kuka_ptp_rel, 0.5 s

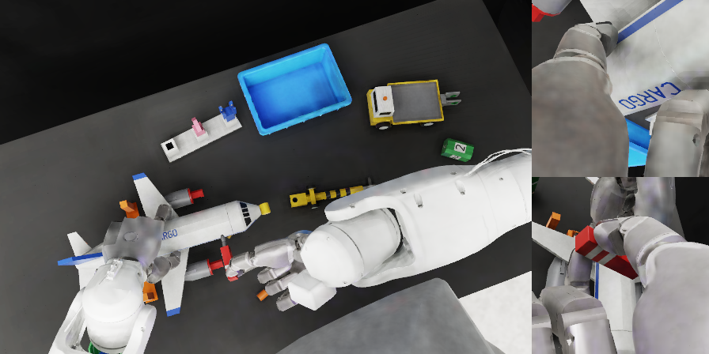R joints 89 -36 -13 121 48 -50 -16, 287 104 229, 4 98 -18, 24 16 96, 11, tips -37 -89 191, -35 -105 191, -19 -80 96, 0 -82 92, 20 -88 81. L joints 19 -58 53 111 -127 26 -12, 387 198 92, -1 -14 -99, 100 -5 0, 53, tips -48 71 199, -48 136 200, -17 78 100, 1 80 93, 21 83 84. Camera 256 60 998, 19 -7 -98, -35 -94 0

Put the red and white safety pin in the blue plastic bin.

R: PTP_REL {A1 -0.56, A2 0.57, A3 0.37, A4 -4.09, A5 4.69, A6 -0.03, A7 0.33}
R: GRIP(0.0)
L: GRIP(9.8)
